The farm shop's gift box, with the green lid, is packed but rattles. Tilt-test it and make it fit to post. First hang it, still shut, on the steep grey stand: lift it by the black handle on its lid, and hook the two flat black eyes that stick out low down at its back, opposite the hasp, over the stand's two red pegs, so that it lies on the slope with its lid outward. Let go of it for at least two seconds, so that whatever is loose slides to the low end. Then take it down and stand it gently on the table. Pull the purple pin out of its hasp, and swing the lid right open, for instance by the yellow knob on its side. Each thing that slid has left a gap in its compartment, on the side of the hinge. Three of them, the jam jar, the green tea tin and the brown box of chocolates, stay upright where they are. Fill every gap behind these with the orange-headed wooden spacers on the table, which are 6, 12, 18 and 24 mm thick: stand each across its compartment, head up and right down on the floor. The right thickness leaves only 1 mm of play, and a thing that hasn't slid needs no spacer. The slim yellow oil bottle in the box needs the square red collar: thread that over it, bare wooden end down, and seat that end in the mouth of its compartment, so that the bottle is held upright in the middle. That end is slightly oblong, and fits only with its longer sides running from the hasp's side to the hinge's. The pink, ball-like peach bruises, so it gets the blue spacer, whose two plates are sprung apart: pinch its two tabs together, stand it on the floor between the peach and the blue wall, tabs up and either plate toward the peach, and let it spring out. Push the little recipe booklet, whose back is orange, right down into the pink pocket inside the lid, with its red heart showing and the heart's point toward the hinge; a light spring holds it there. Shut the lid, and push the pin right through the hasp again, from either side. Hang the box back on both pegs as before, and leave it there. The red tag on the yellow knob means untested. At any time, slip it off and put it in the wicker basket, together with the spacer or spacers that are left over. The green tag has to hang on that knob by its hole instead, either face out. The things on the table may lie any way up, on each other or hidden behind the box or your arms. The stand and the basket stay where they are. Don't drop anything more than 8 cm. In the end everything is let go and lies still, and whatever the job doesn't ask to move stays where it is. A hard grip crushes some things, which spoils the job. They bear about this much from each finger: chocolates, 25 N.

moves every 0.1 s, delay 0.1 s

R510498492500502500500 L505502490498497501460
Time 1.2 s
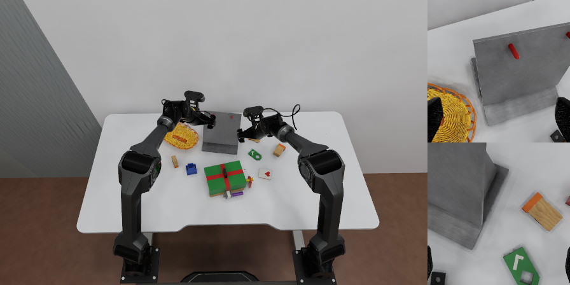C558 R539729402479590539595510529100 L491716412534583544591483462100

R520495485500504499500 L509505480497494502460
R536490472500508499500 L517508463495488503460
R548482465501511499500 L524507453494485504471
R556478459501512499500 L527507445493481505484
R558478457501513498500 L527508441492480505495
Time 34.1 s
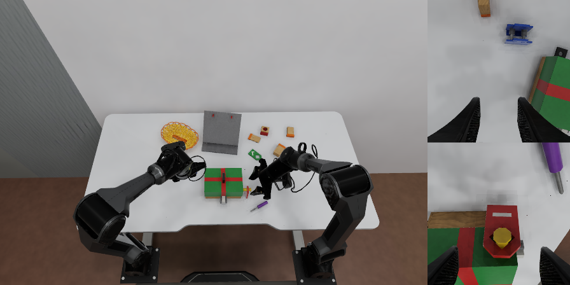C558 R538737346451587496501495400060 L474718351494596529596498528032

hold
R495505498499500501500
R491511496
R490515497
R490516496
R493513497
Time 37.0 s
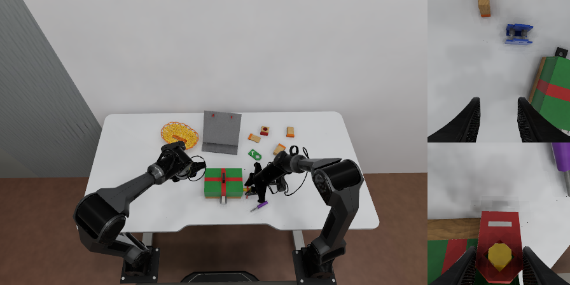C558 R534743345453588494500494400033 L474718351494596529596498528032

R503500502501500489490
R504500502501500489490
R505500502501500491490
R507500502502500494490
R506500502501500496490
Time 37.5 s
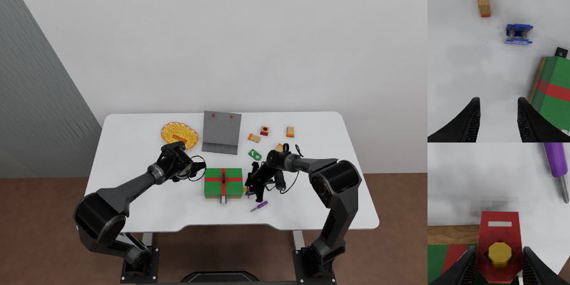C558 R535743345464593494501494400033 L474718351494596529596498528032

R504500502
R504499502
R504498502
R504497502
R504496502
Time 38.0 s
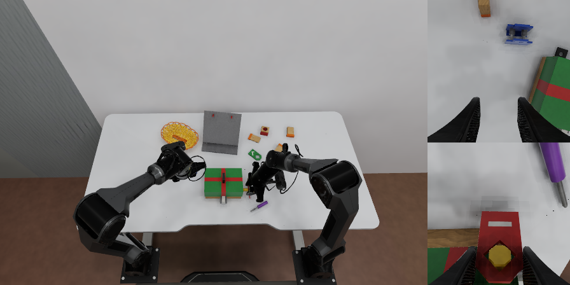C558 R536743345467594494501494400033 L474718351494596529596498528032

R503495502
R503494502
R504495502
R505496502501501502490
R505496503
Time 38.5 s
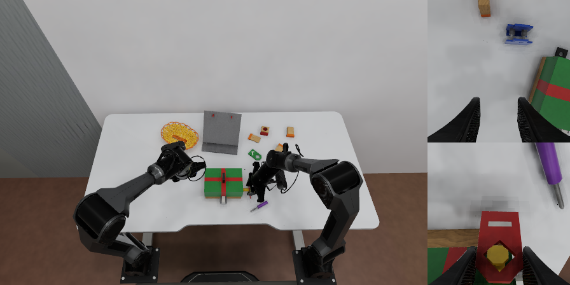C558 R536743345467594494501494400033 L474718351494596529596498528032

R506497502
R504498501
R503498501
R502498501
R501498501
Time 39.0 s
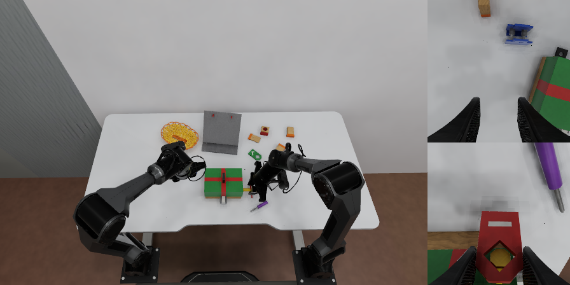C558 R538743346467594495501495400033 L474718351494596529596498528032

R502498501
R502498501
R501498501
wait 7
R511496501500501502490
R522492502500501503490
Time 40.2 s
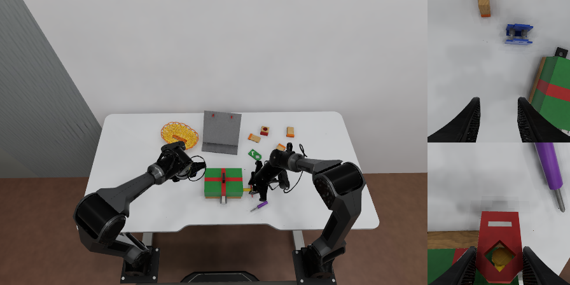C558 R538742346466594495500495400033 L474718351494596529596498528032

R528472511503505508490
R529455520505509513490
R508449535506511517490
R487450547506511518490
R465461555505509516490
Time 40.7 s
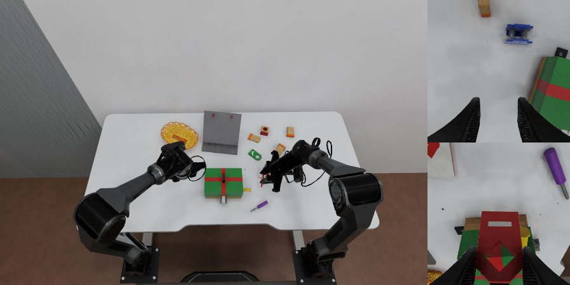C558 R547728354452588505489499401033 L474718351494596529596498528032

R452471556504508514490
R444485553502508512490
R438491550501508511490
R437497551502509510490
R436500551503509510490
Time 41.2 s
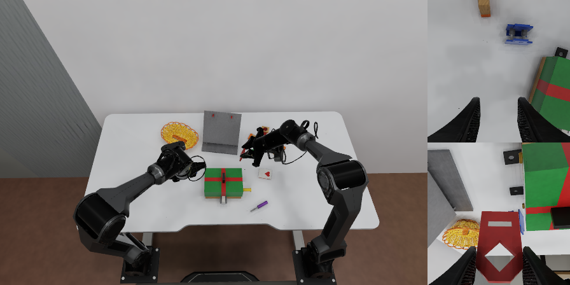C558 R526718376437576514480502402033 L474718351494596529596498528032

R434505549503509510490
R432508547503509510490
R431513543503509510490
R431515540503509510490
R430520536503510511490
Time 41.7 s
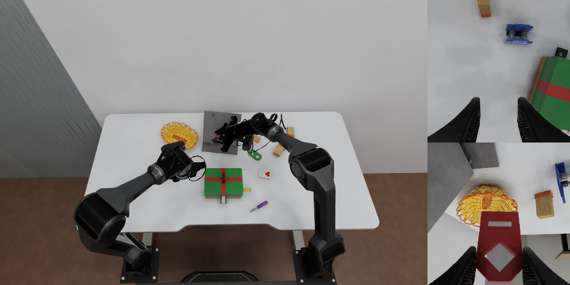C558 R499721395429566524470503405033 L474718351494596529596498528032

R430524533503510512490
R434527528503510511490
R439528523502509511490
R456530517502507508490
R470533512501506506490
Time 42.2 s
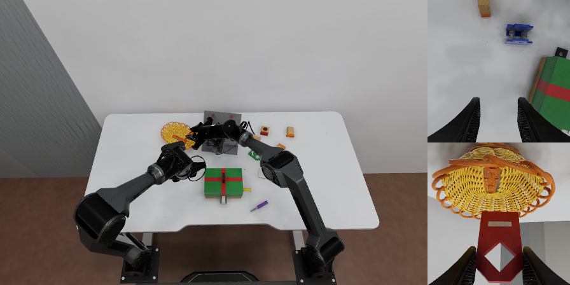C558 R472732406423554534460502408033 L474718351494596529596498528032

R485529508501504503490
R493523506502503501490
R496512504
R496503503
R496499502
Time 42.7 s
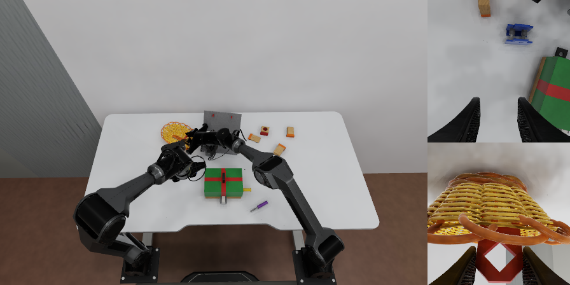C558 R468743407423552537457500410033 L474718351494596529596498528032

R496499502
R496499502
R496500501
R497500500
R498502500
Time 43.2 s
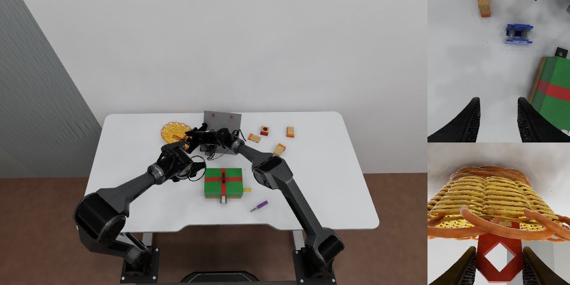C558 R467742408423551538456501410033 L474718351494596529596498528032

hold
hold
hold
hold
hold
R501499500499500500514
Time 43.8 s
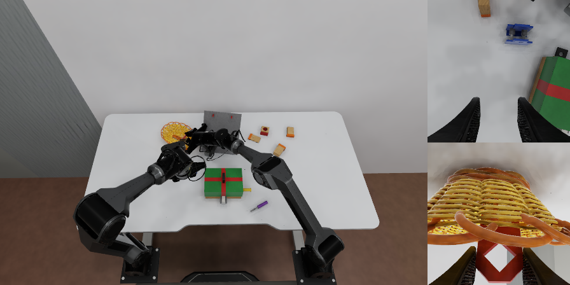C558 R467743408423551539456501410033 L474718351494596529596498528032

R501499500500500500514
R501500500500500500510
hold
hold
hold
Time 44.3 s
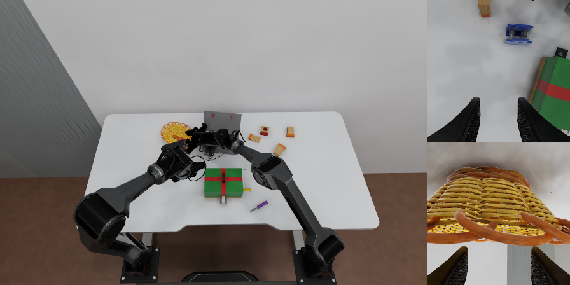C558 R467743408423551539456501410046 L474718351494596529596498528032

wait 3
R509495496
R518489492
R526473486501497496485
R531458483502495493485
R540450474502493489492
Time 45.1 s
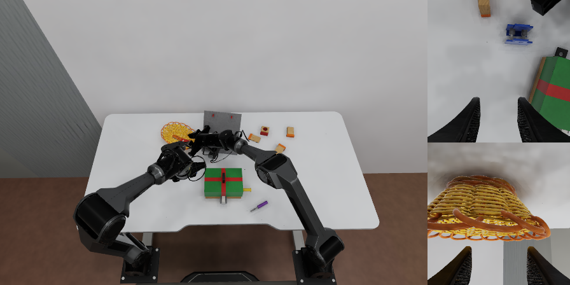C558 R472739403424554537457502410036 L474718351494596529596498528032

R545452462502490487500
R551465452501490487500
R555477447500490487500
R558488445500491488500
R559493444501491489500
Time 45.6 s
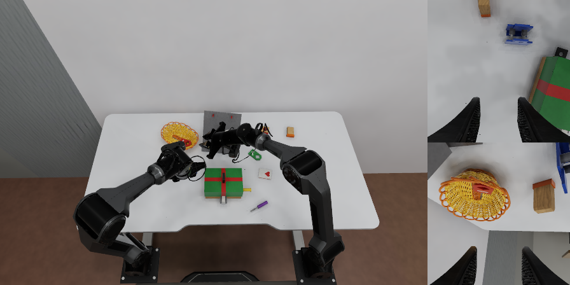C558 R492722387430565530468509406032 L474718351494596529596498528032

R559500444501491490500
R559504444501491490500
R558511444501491489500
R558516444501491489500
R553525449501490488500
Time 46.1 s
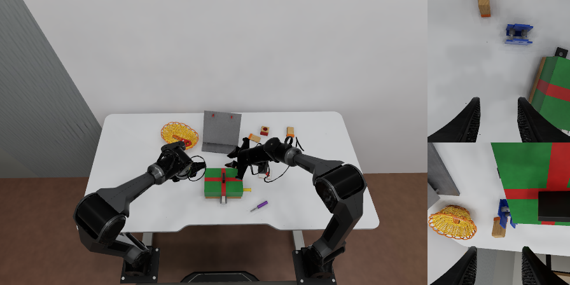C558 R517722364437574524480514403032 L474718351494596529596498528032

R549531453501489487500
R537534464501489488500
R529535473501490489500
R519528485502493491500
R514523491502495493500
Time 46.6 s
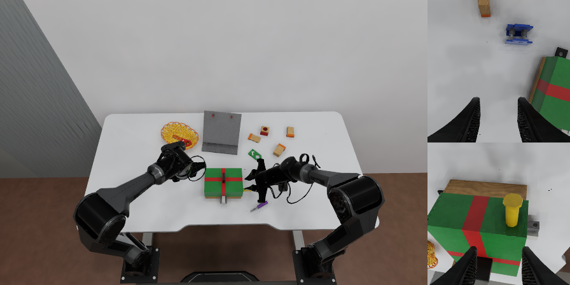C558 R533733346447583516496516401032 L474718351494596529596498528032

R508516496500498496500
R505510497
R503506498
R502505499
R502505499
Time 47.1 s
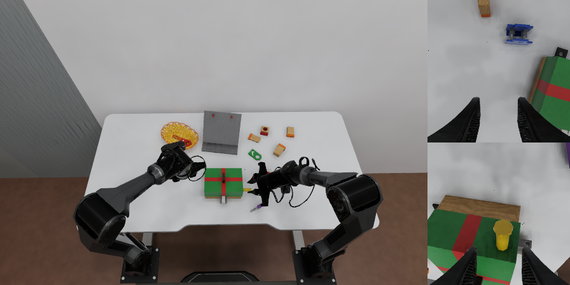C558 R536737345450585516500519402032 L474718351494596529596498528032

R502505499
R502504499
R501503499
hold
hold
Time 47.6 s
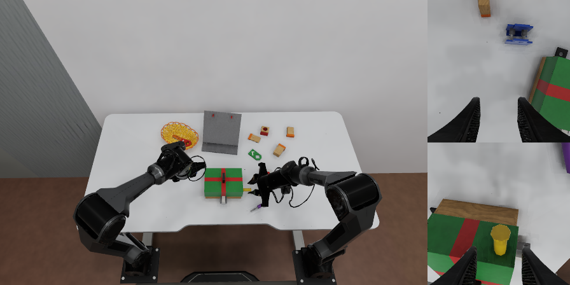C558 R536738345450585515500517402032 L474718351494596529596498528032

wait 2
R496506501
R492512501
R490514502
R490513502
R491510502
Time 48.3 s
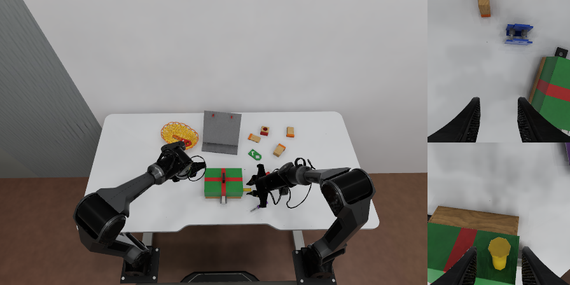C558 R535742346451586515498517401032 L474718351494596529596498528032

R492506502
R494502502
R495500502
R496498502
R496498502
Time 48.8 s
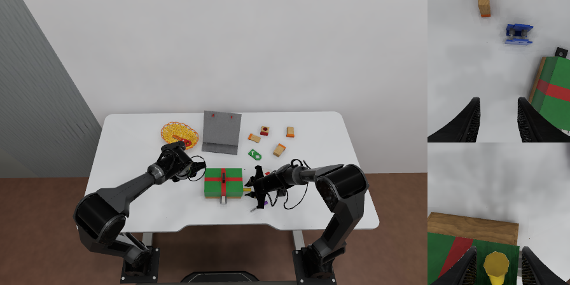C558 R534745346451586515498516401032 L474718351494596529596498528032

R496498502
R496497502
R497498502501499501469
R498498501500499501469
R499499501500499501483
R499499500500500500487
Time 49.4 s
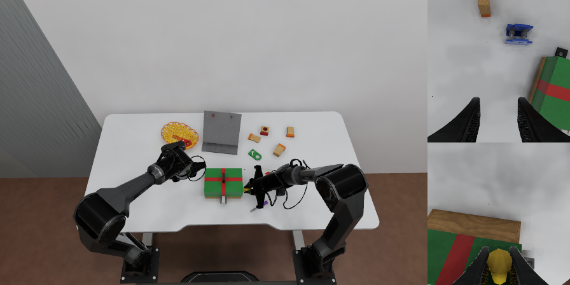C558 R533745346451586515499517401014 L474718351494596529596498528032

R499499500500500500487
R499499500500500501487
hold
hold
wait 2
R500492503
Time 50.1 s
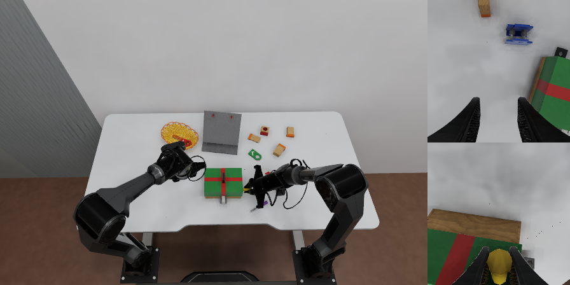C558 R533745346451586516499518402014 L474718351494596529596498528032

R501485506500500500490
R501478511
R502472515
R503472519
R503473521
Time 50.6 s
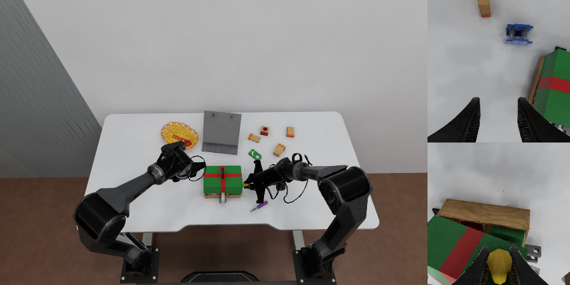C558 R533739350450586514501517401014 L474718351494596529596498528032

R503476524
R503477526
R503480527
R503484527
R503489526
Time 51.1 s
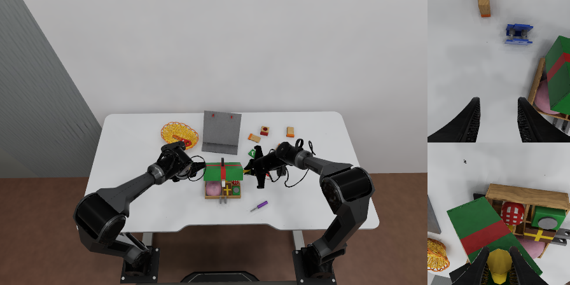C558 R533730360450585516501518402014 L474718351494596529596498528032

R503490528500501499490
R503494530
R503497531
R504501532
R504504532
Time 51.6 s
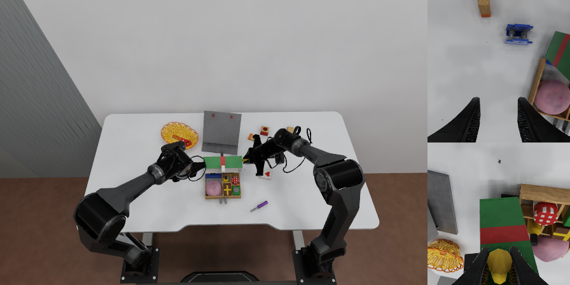C558 R532729371450585514502517401014 L474718351494596529596498528032

R504508531
R504511531
R504513527
R504514524
R504513519
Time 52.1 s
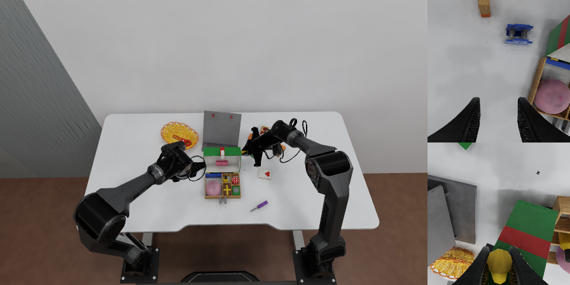C558 R532733383450585514501517401014 L474718351494596529596498528032

R504513516
R504508510
R504504506
R504501504
R504501503
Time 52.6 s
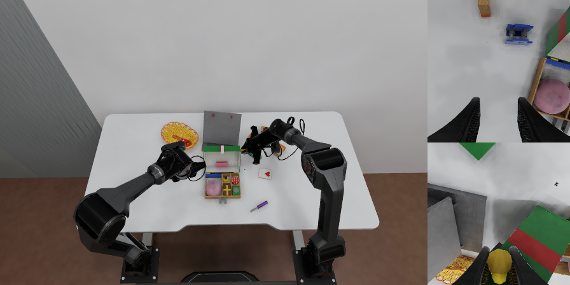C558 R532737387450585514500517401014 L474718351494596529596498528032

R504501503
R504501503
R503501503
R502501502
R502500501
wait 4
R501500500501500500518 L500504503497495495518
R500500500500500500518 L499508506494489490518
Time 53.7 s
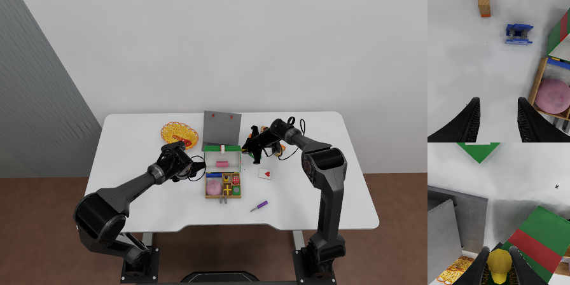C558 R533737387450585514500517401016 L473718351494596528596497529037

R500500500500500500514 L500514511490478482509
R498500498 L502517516487471476500
R503492496 L503518521485465471500
R509484494 L504517523484464469500
R511480494 L504517524485463469500
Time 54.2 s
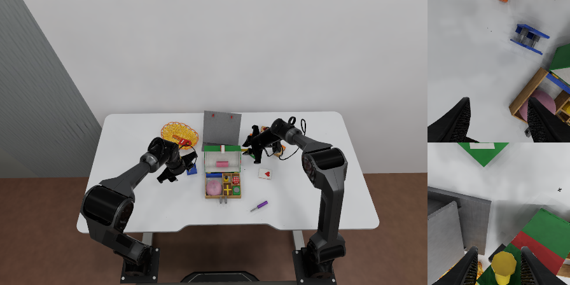C558 R534736388450585516500518402031 L471726355512599511575484563050

R511480493 L504516525485463469500
R506487493 L503516525485462469500
R502493493 L503516525484462469500
R500496494 L502515523485465471500
R500497495 L502515520485467473500
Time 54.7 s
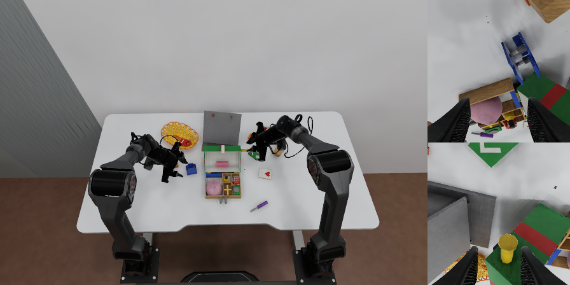C558 R537731388450585517500519402031 L471734365548588506522482596050

R500497495 L502512516488473477500
R500498496 L503509513489477480500
R500499498 L504505509492484485500
L504502506494488488500
L504499503497493492500
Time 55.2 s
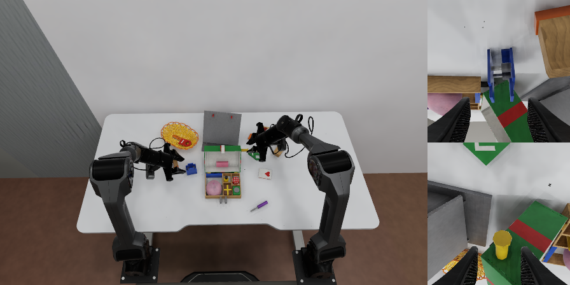C558 R537731386450585515500518402031 L470740371566574514483496599050

L504498500498497495500
L504497499499499497500
L504497498
L504497498
L504497498
L503498499
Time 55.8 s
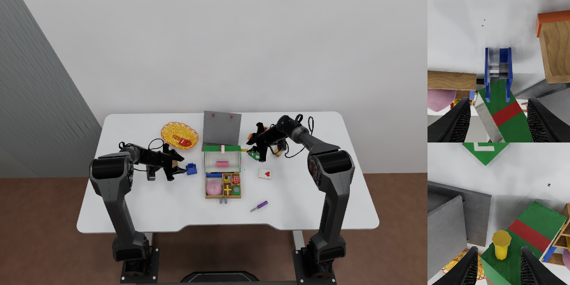C558 R537731386450585515500518402031 L470740372568572516479499598050

L502498499
hold
hold
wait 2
L505505502501502500500
L510510504501503500500
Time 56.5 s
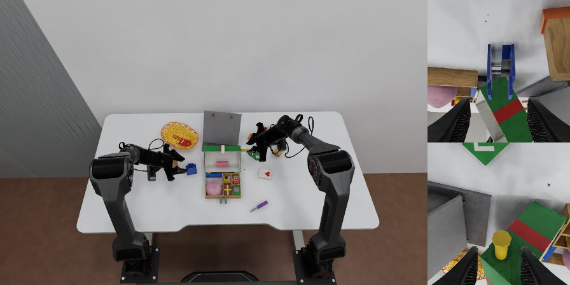C558 R537731386450585515500518402031 L471740371569571515479500598050

L512513505
L512512506
L508510507
L505508508
L502505507
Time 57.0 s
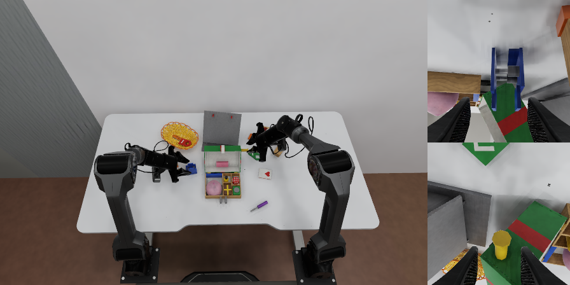C558 R537731386450585515500518402031 L475744371570570513481501598050

L501503507
L500502506
L499502506
L499502506
L498502506
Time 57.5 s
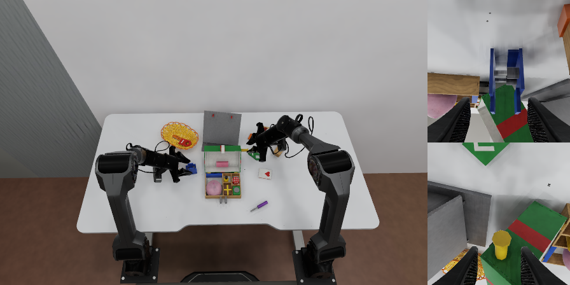C558 R537731386450585515500518402031 L476745372570570513481501598050

L499501504
L499501502
L500501501500500501460
L500500501500500500460
L500500500500500500464
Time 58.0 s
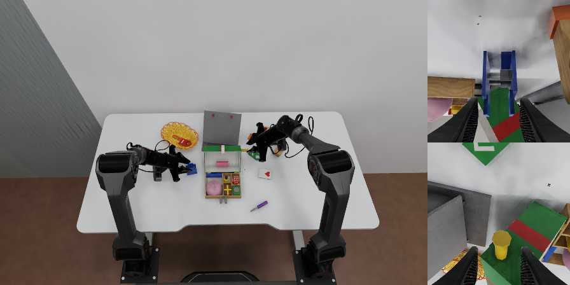C558 R537731386450585515500518402031 L476745373569571514481499598026

L500500499500500500483
L500500499500500500487
L500500499500500500487
L500500499500500500487
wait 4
R500497501508497498531 L499488497
R499494502516494497531 L498477494499501500490
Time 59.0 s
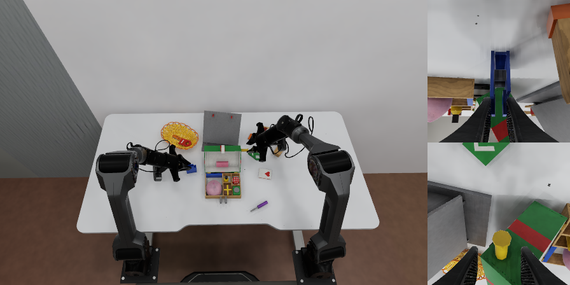C558 R537730386450585515500518402037 L476745373569571515481498598013

R501491505528488492518 L498462480499503500490
R503489509537485488500 L499454464498505500490
R504488513542483482500 L518453454497508500490
R507488516544482477500 L536456452497509500490
R511494525541484471500 L554473469497509500490
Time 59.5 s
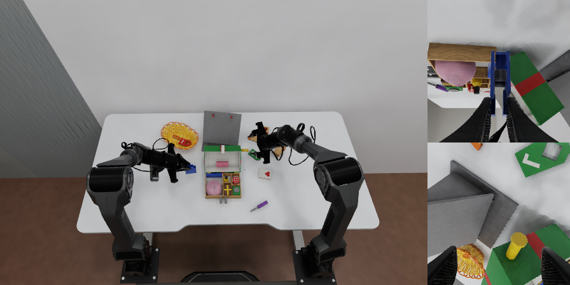C558 R540726389457580542523555419062 L478729363569572512486497599013

R515501532538485466500 L562489486497509499490
R521504533534487460500 L550508505498507500490
R525507530532488456500 L537519519499504501490
R530520532525491451500 L520522518
R533530538520496449500 L509520512
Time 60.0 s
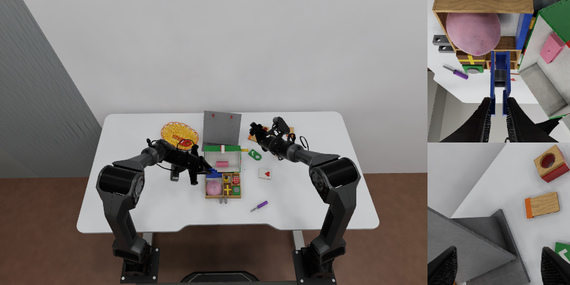C558 R547725402480565574567564462062 L499729360569572501498501600013

R532540539514498450500 L504511506
R530544538510500452500 L502504505
R523542529506500460500 L502500503
R517540520503500467500 L501499502
R511531511501500478500 L501499503
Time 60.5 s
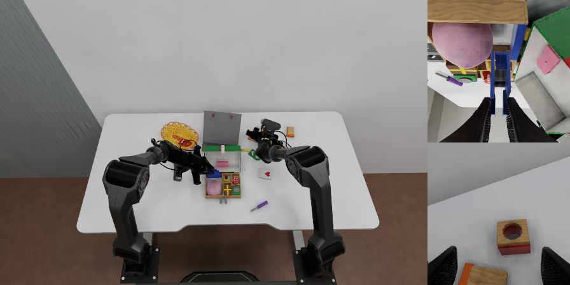C558 R558742417514553583595516474062 L500733361569572501498501600013

R507524507500500485500 L501500503
R503513503500501491500 L501499502
R502506501501501495500 L501499502
R501503499501501497500
R500503498
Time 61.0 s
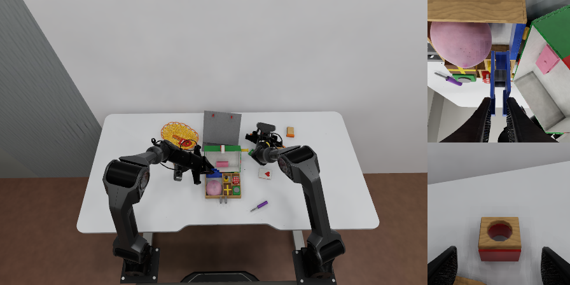C558 R561749420521551583597502474062 L500733362569572501498501600013

R500503498
R500503498
R500503498
R500502499
hold
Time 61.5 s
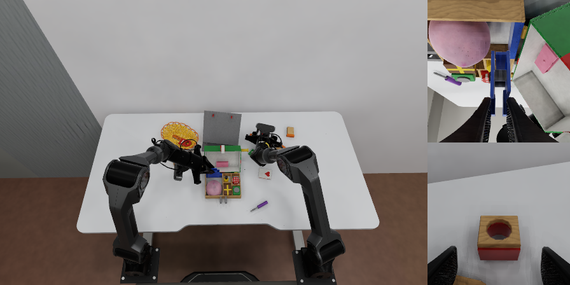C558 R561749419522550584597501474062 L500733362569572501498501600013

hold
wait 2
L500507500501500499490
L500513500
L499518499
L498520498
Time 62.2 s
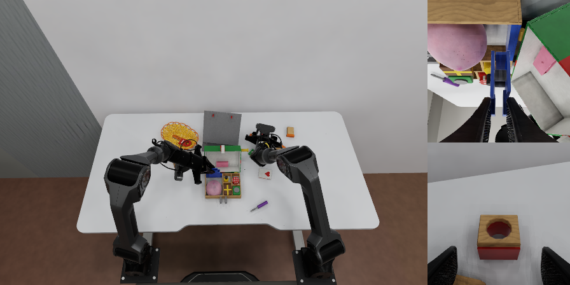C558 R561750419523550584596500474062 L501735363570571502498500600013

L498515497
L498513497
L498512497
L498513497
L497511497
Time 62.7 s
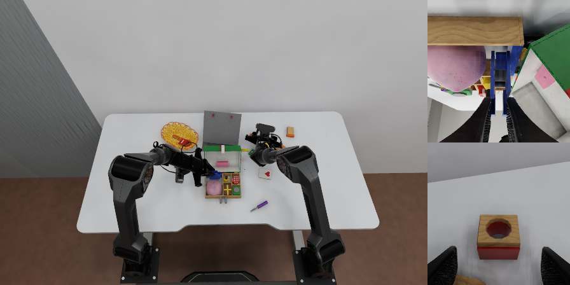C558 R561750419523550584596500474062 L501740363570571502498499600013

L498510497
L498510497
L498511497
L498510497
L498507497
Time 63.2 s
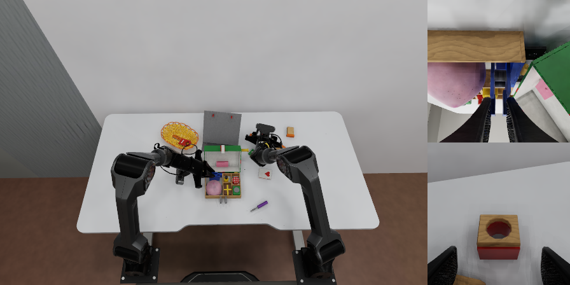C558 R561750419523550584596500474062 L501743363570571502498499600013

L498504497
L498503497
L497503497
L498502497
L498502497
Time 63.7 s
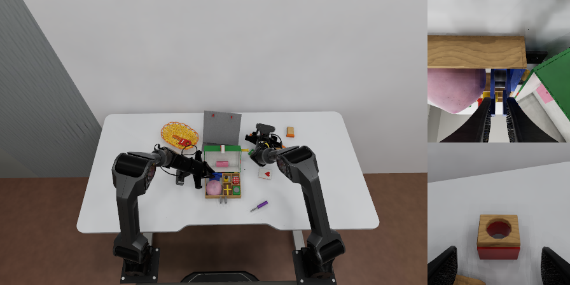C558 R561750419523550584596500474062 L501744363570571502497499600013

L498502497
L498502498
L498502498
L499502498
L499502498
L499502498
L499501498
L499501498
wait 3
R502503506 L500501498500500500520
R505505513501500499500 L500502496500500500520
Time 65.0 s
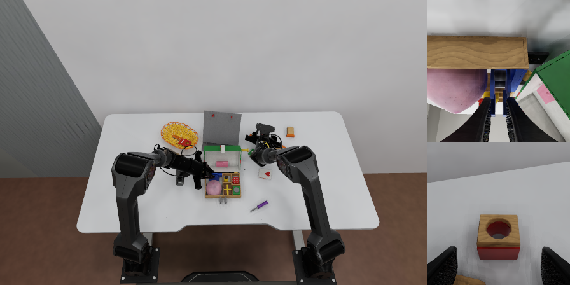C558 R561750419523550584596500474062 L501744362570571502497500600015

R505507516 L500501497500500500514
R506507515
R506506512 L493493502
R505505510 L486487502
R503503506 L485484502
